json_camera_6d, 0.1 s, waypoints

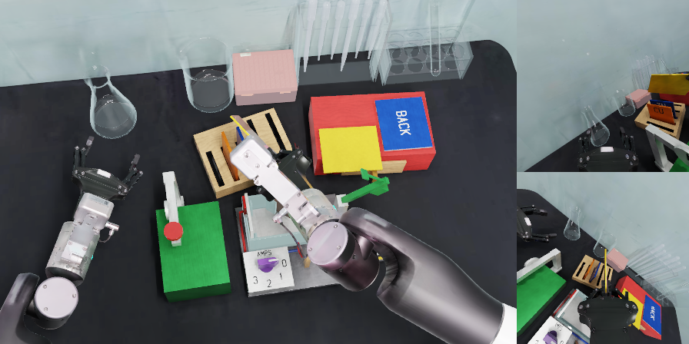R 19 -23 1023, -35 -51 79, 72 -69 -13, 4. L -236 -28 1066, 22 -85 48, 90 36 23, 69. Camera 1084, 0 -42 -91
{"right": {"position": [0.019, -0.023, 1.023], "rotation": [-0.605, -0.521, -0.603, 0.717, -0.685, -0.127], "gripper": 0.004}, "left": {"position": [-0.236, -0.028, 1.066], "rotation": [0.369, -0.382, -0.847, 0.903, 0.365, 0.228], "gripper": 0.069}}

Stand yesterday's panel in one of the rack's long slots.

{"right": {"position": [0.015, -0.058, 1.071], "rotation": [-0.333, -0.879, -0.340, 0.912, -0.392, 0.121], "gripper": 0.000}, "left": {"position": [-0.236, -0.028, 1.066], "rotation": [0.369, -0.382, -0.847, 0.903, 0.365, 0.228], "gripper": 0.069}}
